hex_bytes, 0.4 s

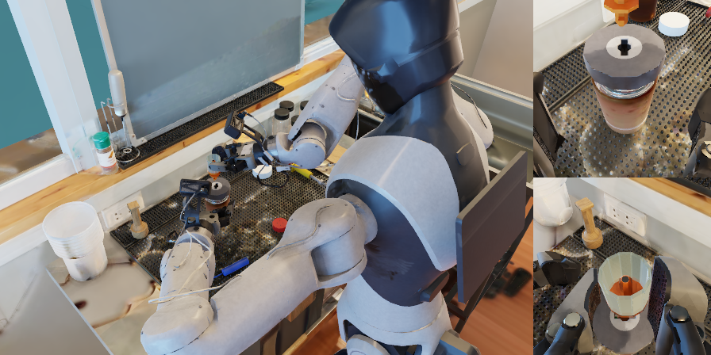R -131 686 878, -96 28 9, 9 0 100, 36. L -137 768 820, 9 14 99, 100 0 -9, 97. Camera 903, 0 64 77, 100 0 0

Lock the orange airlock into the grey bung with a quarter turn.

7B58098107FA7F8808FFF802800806800800800305
